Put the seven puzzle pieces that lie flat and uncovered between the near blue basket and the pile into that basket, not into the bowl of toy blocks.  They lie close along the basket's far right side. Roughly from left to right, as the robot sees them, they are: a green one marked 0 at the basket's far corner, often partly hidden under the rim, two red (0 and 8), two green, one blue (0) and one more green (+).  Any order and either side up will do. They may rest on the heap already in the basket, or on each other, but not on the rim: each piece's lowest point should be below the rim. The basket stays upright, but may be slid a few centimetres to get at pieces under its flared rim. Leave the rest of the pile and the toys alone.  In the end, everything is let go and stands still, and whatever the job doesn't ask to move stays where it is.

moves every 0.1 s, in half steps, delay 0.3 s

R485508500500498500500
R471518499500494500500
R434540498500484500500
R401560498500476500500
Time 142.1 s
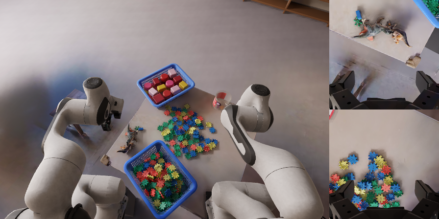C559 R589730356498600499490499401085e581645239 L434729367499600502491501400085e427646247

R367584496500464502500
R352596494500456500500
R346604493500450500500
R346604495500446500500
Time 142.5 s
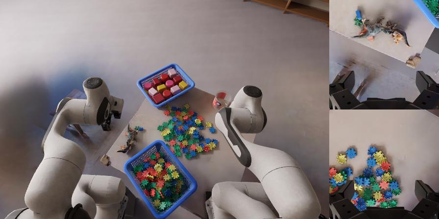C559 R579735356499600499500499400085e583644240 L434729367499600502491501400085e427646247

R347604497499444502500
R349604497497444503500
R349604497497448503500
R349604497494454501500
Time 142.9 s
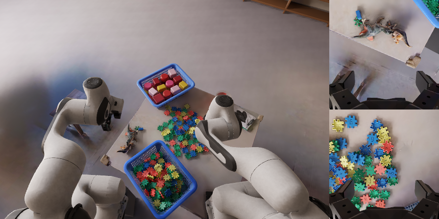C559 R556748355501600501526501403085e584641247 L434729367499600502491501400085e427646247

R364592499494468501500
R377578502495478503500
R404560506495490503500
R427546506495498503500
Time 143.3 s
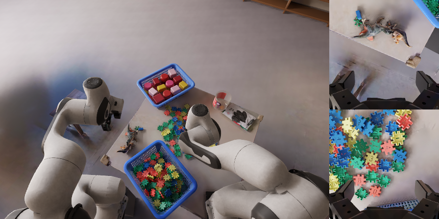C559 R535761354502600502549501413085e581638262 L434729367499600502491501400085e427646247

R454530505
R472518505
R484510504
R488506501
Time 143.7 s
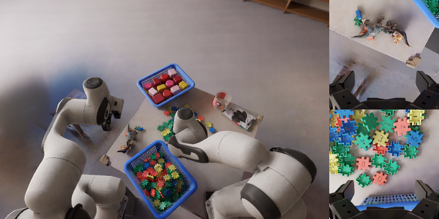C559 R524769354500600500554500416085e577637274 L434729367499600502491501400085e427646247

R490506501
R492506500
R494506500
R496506501
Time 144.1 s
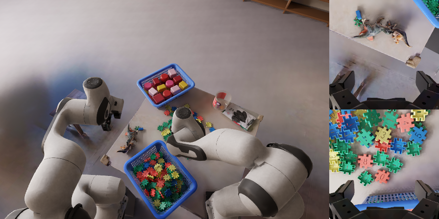C559 R523769355500600499553500415085e576637276 L434729367499600502491501400085e427646247

R498504500
hold
hold
hold
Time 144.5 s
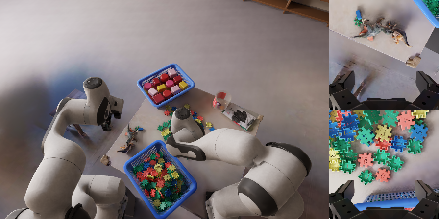C559 R522770354499600499553500415085e575637277 L434729367499600502491501400085e427646247

hold
hold
R506516490502496500500
R509532477502490500500
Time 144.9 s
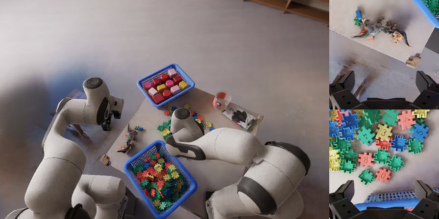C559 R522770354500600499553500415085e575637277 L434729367499600502491501400085e427646247

R514552464500484500500
R519566452500480500500
R516566449500482500500
R510562450500486500500
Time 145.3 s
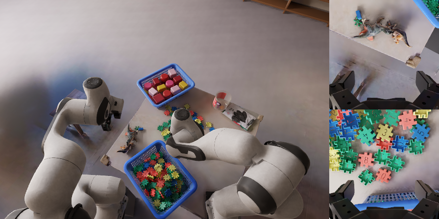C559 R522773353500600500555500416085e575637279 L434729367499600502491501400085e427646247

R493546456500490500500
R481532464500492500500
R470518472500492500500
R466508478500490500500
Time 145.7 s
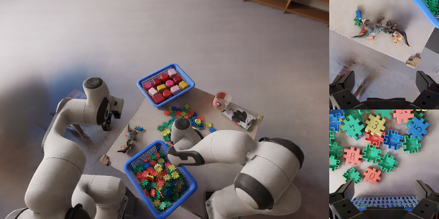C559 R522782346500600500560500420085e573637281 L434729367499600502491501400085e427646247

R466504482500488500500
R466500486500486500500
R468502487498486500500
R470504487498486500500
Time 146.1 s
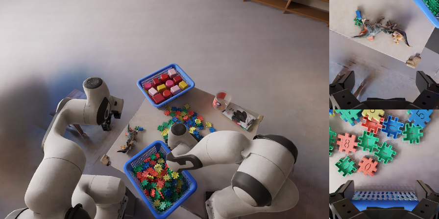C559 R517784342500600500564500423085e571638283 L434729367499600502491501400085e427646247

R479504491498490499500
R488504495498494499500
R497504495
R501504496
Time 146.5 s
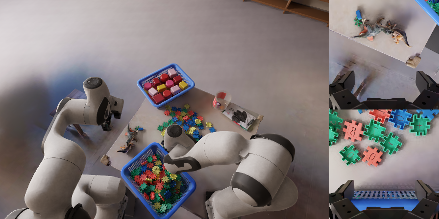C559 R513783341499600501569501427085e570638284 L434729367499600502491501400085e427646247

R501504496
R501504496
R501504496
R501504496
R501502498
hold
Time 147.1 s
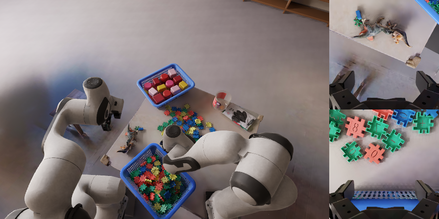C559 R512784341499600501569501428085e570638285 L434729367499600502491501400085e427646247

hold
hold
hold
R512498514500500500463
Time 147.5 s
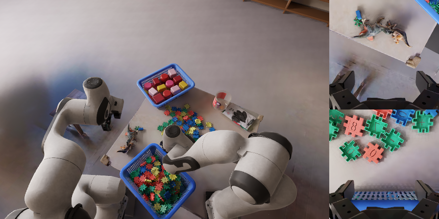C559 R512784340500600500569500428085e570638285 L434729367499600502491501400085e427646247

R519500528500500500463
R512504557500474500463
R505508585500450502479
R486516600499428502494
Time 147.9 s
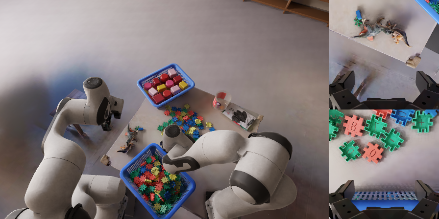C559 R512784340500600500569500428069e570638286 L434729367499600502491501400085e427646247

R473526604497416503500
R468540586496422501500
R470552569496434501500
R481554546498458500500
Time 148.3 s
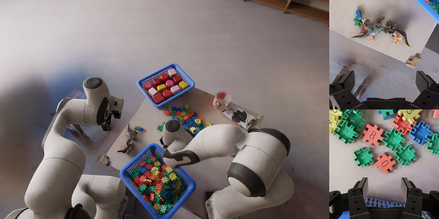C559 R511784351500600501588501453047e568640293 L434729367499600502491501400085e427646247

R489550532500476500500
R496540524502488501500
R499528519503494503500
R500514515
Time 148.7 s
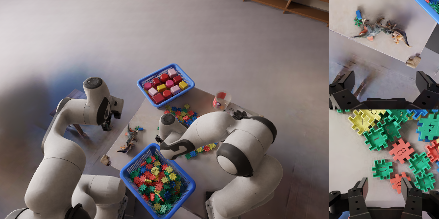C559 R507792358501600498598498478047e565644305 L434729367499600502491501400085e427646247

R500504515
R498498515505500503500
R498494515505500503500
R500496515505500503500
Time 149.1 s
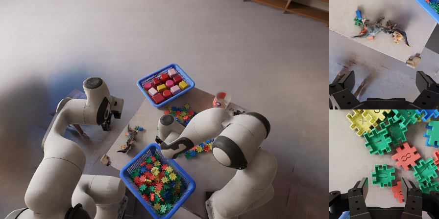C559 R507796358502600497598498480047e564647310 L434729367499600502491501400085e427646247

R499496513505500503500
R501496510
R501498506
hold
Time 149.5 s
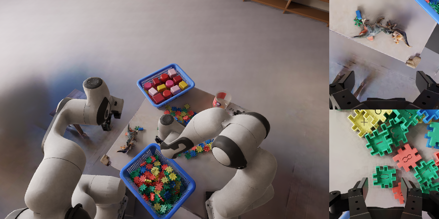C559 R507796360501600498598499481047e564647310 L434729367499600502491501400085e427646247

hold
hold
hold
hold
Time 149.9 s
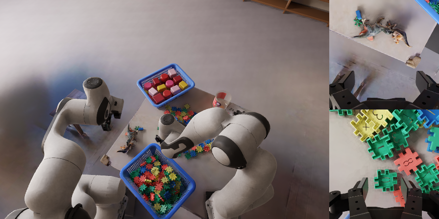C559 R507796361500600499598500480047e564647310 L434729367499600502491501400085e427646247

R503500497
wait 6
R498506500
R496514501
R496522501
R494530501
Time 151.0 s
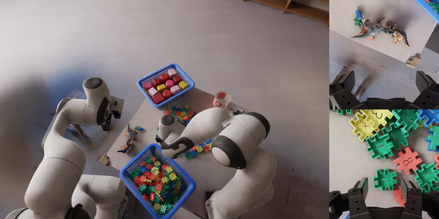C559 R507796360500600500598500481047e563647310 L434729367499600502491501400085e427646247

R494532500
R491532498
R492528500
R490522501
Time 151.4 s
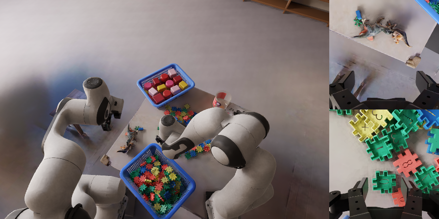C559 R508798361500600501598500482047e563648311 L434729367499600502491501400085e427646247

R490516502
R490512502
R492510502
R492510502
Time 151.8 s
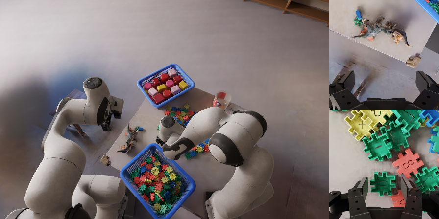C559 R508800360500600500598500482047e562649312 L434729367499600502491501400085e427646247

R492510502
R492510502
R493508504
R495508503
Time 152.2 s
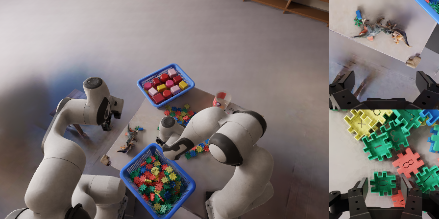C559 R508800360500600500598500482047e562649313 L434729367499600502491501400085e427646247

R495508503
R496508501
R498508499
R500508498
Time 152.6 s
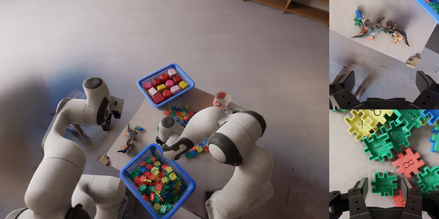C559 R507800360500600500598500481047e562649313 L434729367499600502491501400085e427646247

R501508498
R501508496
R501508496
R501506496
R501506496
R501506496
R503496495
R504486493
R504476493
R504466493
R503464495
R503460495
R507462496
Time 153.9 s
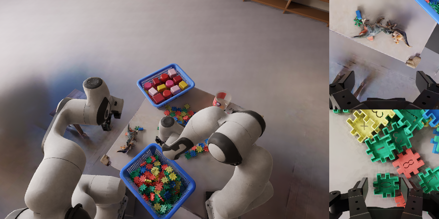C559 R506800361500600500598500481047e562649313 L434729367499600502491501400085e427646247

R510462498
R512466497
R513466495
R513468495
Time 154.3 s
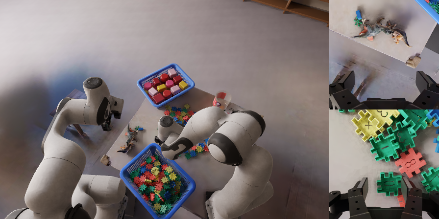C559 R505799361500600501598500481047e562649313 L434729367499600502491501400085e427646247

R513468493
R511470495
R510476498
R509486496
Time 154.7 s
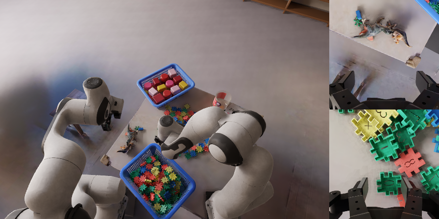C559 R506798361500600499598500480047e562649312 L434729367499600502491501400085e427646247

R507496494
R505502495
R499506496
R496506501
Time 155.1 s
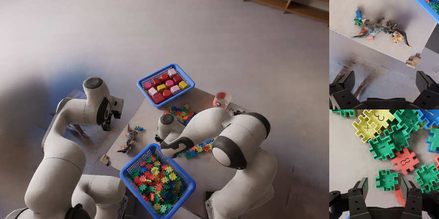C559 R507794361500600500598500480047e564647309 L434729367499600502491501400085e427646247

R495504503
R495504503
R495504503
R495504503
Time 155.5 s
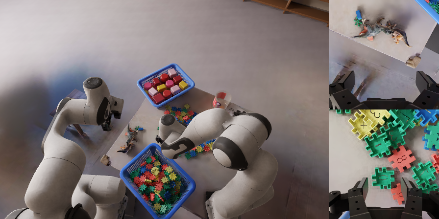C559 R507795360501600500598499481047e564646309 L434729367499600502491501400085e427646247

R495504503
R495504503
R495504503
R495504503
R497504503
R497504503
R497502503
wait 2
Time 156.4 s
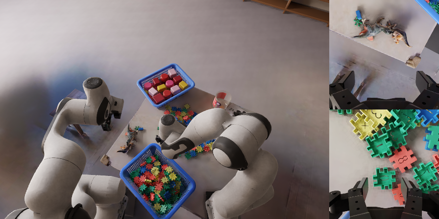C559 R507795360500600500598500481047e564647309 L434729367499600502491501400085e427646247

hold
hold
hold
hold
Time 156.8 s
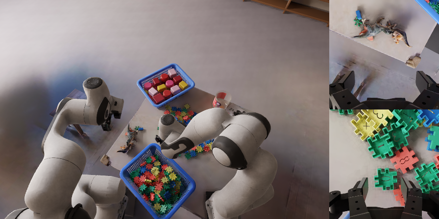C559 R507795360500600500598500481047e564647310 L434729367499600502491501400085e427646247

R513492493
R522484488
R550482471501506498500
R579478453503512497500
R604478437507526494500
R618476427509538494500
R621476424509546496500
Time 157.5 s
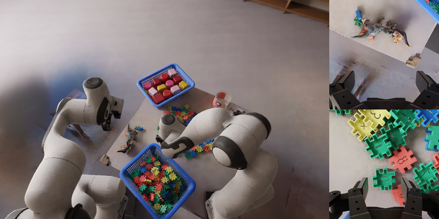C559 R510796359500600498598500478047e565646308 L434729367499600502491501400085e427646247

R622476426508550498500
R608480436506540500500
R596484447505532503500
R576488458505520503500
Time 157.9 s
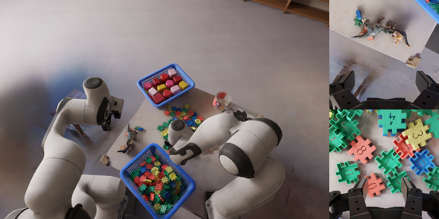C559 R524795350502600499592498461047e569642300 L434729367499600502491501400085e427646247

R562494468502510501500
R546500478
R533506485
R522504490
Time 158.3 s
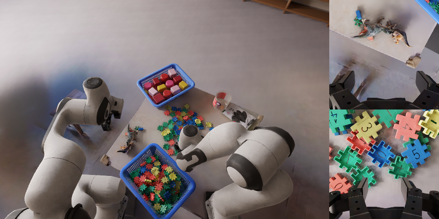C559 R535795343500600498586499449047e572639292 L434729367499600502491501400085e427646247

R516502492
R513500495
R511498495
R511498495
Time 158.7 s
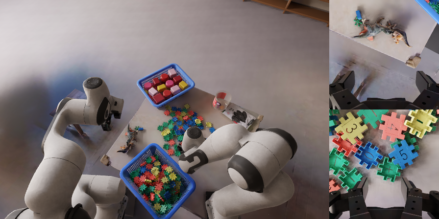C559 R538796342500600498585499448047e572639291 L434729367499600502491501400085e427646247

R511498495
R511498495
R510498498
R508496498
R504494501
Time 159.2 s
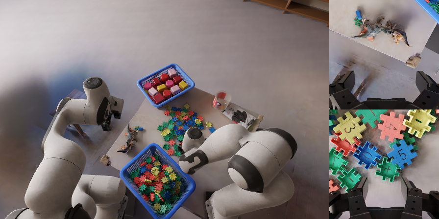C559 R538796341500600499585499448047e572639291 L434729367499600502491501400085e427646247

R502494501
R503494503
R502496501
hold
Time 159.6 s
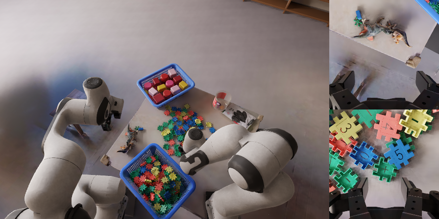C559 R539796341500600499585500448047e572639291 L434729367499600502491501400085e427646247

hold
hold
hold
hold
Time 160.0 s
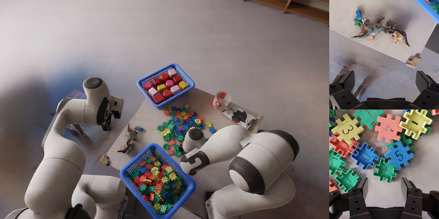C559 R539795341500600500586500448047e573638290 L434729367499600502491501400085e427646247

R498512499
R496520499
R494528500
R492536500
R487538499
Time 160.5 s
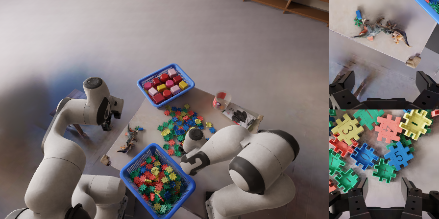C559 R540795341501600500586500450047e573639291 L434729367499600502491501400085e427646247

R485538500499504504500
R484534500497504505500
R482528501497506505500
R482522501499506502500
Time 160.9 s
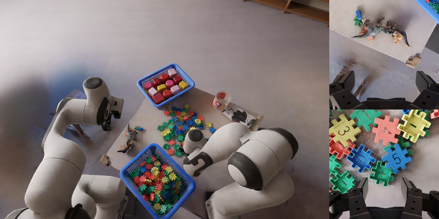C559 R541798341502600501587499450047e573639293 L434729367499600502491501400085e427646247

R480516503
R480514503
R480514501
R478514501
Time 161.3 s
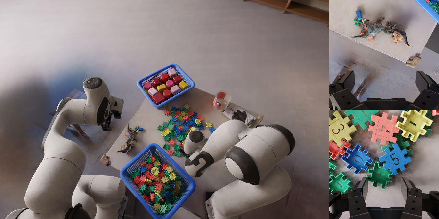C559 R542800341502600500587499450047e572640297 L434729367499600502491501400085e427646247

R480514501
R484512502
R484510502
R488508501
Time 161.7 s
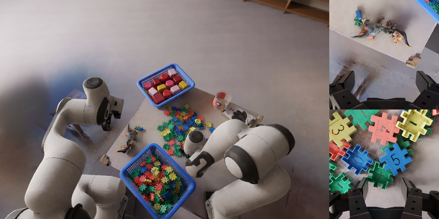C559 R541800341501600501586499449047e572640297 L434729367499600502491501400085e427646247

R492508500
R495506497
R498504499
hold
